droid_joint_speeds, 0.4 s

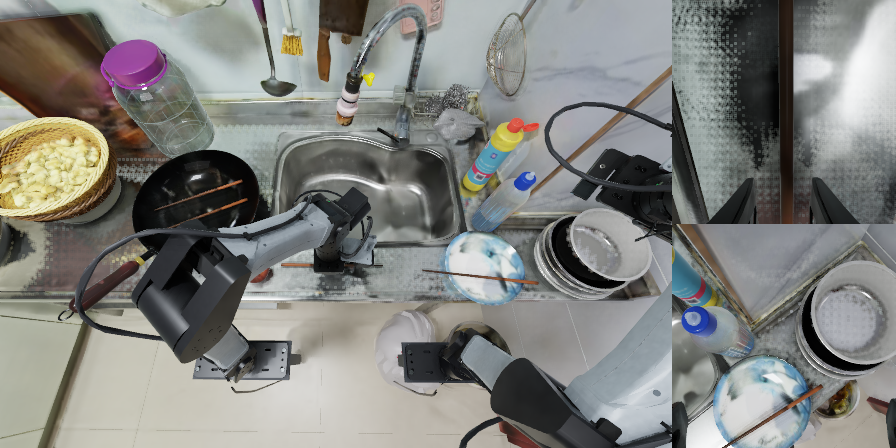R joints -37 73 100 -83 0 0, 217 -394 334, 45 -33 -83, -60 -80 0, 98. L joints -41 100 61 -51 0 49, 220 39 25, -1 1 -100, -100 0 1, 27. Camera 4 8 709, 42 2 -91, 1 -100 -2

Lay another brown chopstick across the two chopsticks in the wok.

[0.00, 0.00, 0.00, 0.00, 0.00, 0.00, 0.00, 0.00, 0.06, -0.05, 0.11, 0.00, 0.00, 0.72]
